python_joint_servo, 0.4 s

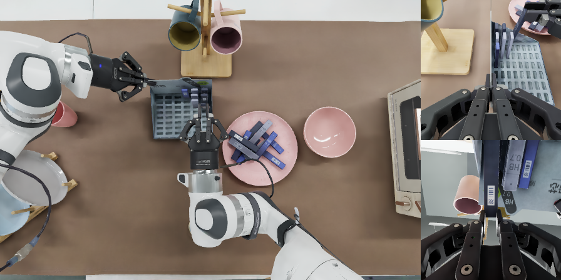R joints 31 27 17 -118 -132 108 -37, 609 15 138, 100 1 2, -1 100 -9, 18. L joints -1 29 -12 -91 -52 117 108, 683 157 131, 1 -77 -63, -100 -1 0, 3. Camera 439 -1 854, 12 0 -99, -1 -100 0
right.servo_j([0.538, 0.467, 0.292, -2.060, -2.298, 1.885, -0.640])
right.gripper.move(0.018)
left.servo_j([-0.021, 0.514, -0.211, -1.590, -0.907, 2.035, 1.884])
left.gripper.move(0.003)

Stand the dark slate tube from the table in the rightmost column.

right.servo_j([0.562, 0.510, 0.270, -2.025, -2.304, 1.856, -0.665])
right.gripper.move(0.000)
left.servo_j([-0.021, 0.521, -0.207, -1.583, -0.892, 2.025, 1.877])
left.gripper.move(0.000)
